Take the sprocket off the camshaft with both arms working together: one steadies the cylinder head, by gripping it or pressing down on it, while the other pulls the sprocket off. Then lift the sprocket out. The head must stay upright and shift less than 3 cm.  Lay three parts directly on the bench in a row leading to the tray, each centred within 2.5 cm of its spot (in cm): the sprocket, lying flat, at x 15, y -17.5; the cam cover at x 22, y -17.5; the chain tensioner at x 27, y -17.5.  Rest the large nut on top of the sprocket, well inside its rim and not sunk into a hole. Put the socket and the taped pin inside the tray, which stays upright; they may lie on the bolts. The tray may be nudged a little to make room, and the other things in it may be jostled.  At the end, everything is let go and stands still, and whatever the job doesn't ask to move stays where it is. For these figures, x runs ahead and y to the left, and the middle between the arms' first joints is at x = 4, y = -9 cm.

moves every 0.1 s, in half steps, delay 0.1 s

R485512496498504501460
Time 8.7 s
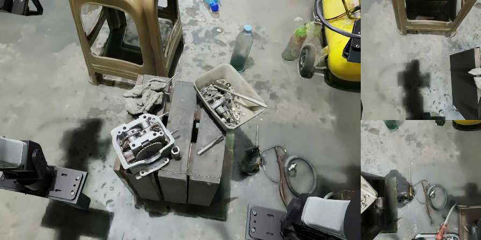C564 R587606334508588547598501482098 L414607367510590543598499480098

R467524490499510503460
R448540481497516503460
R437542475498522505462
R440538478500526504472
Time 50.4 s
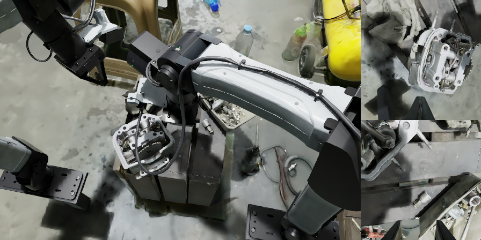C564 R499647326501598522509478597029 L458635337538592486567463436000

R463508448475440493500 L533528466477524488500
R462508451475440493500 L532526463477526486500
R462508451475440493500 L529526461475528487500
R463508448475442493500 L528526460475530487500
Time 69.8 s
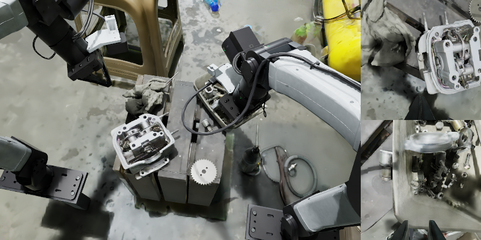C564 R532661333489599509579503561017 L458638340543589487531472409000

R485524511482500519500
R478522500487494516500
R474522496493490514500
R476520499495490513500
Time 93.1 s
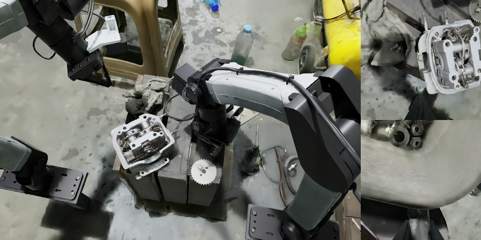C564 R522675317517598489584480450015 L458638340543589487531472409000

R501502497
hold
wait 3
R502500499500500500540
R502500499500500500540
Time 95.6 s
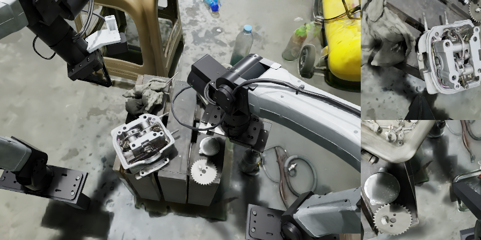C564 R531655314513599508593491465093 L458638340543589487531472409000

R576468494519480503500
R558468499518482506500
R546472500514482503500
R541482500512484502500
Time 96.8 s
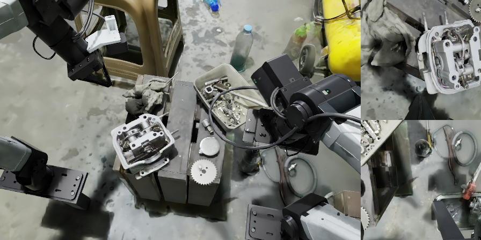C564 R550647311509597523598496480093 L458638340543589487531472409000

R509492505507496506500
R500494504505498507500
R493498505505498507500
R493498505505498507500
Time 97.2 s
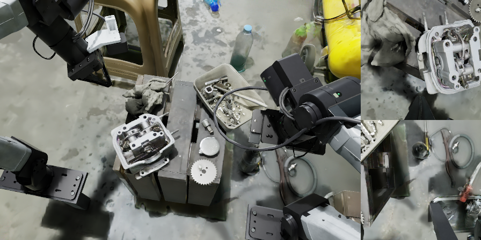C564 R553646310509597525598496481093 L458638340543589487531472409000

R492498506505500507500
R492496506505500507500
R493496505505500507500
R495498504
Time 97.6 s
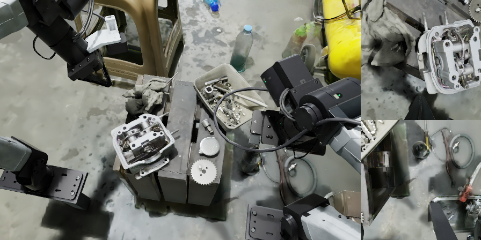C564 R552646310508597525598497482093 L458638340543589487531472409000

R496498506
R496500506
R497500503
hold
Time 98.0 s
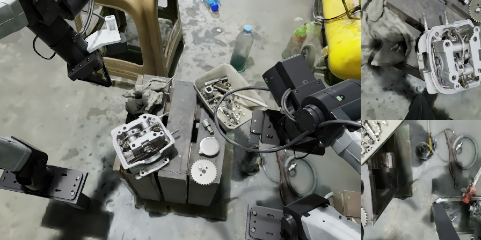C564 R552646311506596526598499482093 L458638340543589487531472409000

hold
hold
hold
hold
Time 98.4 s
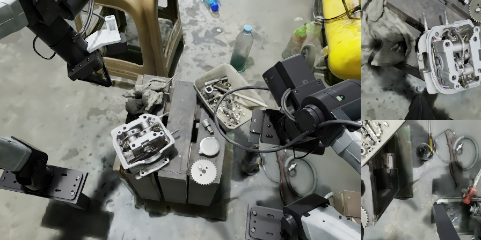C564 R552646311506596526598499482093 L458638340543589487531472409000

hold
hold
hold
hold
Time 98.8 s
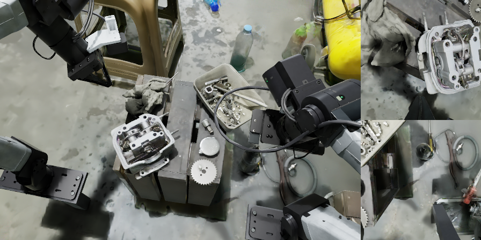C564 R552646311506596526598499482093 L458638340543589487531472409000

hold
hold
hold
hold
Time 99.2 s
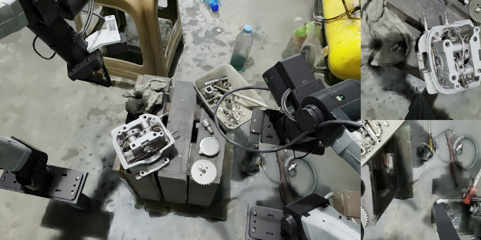C564 R552646311506596526598499482093 L458638340543589487531472409000

done
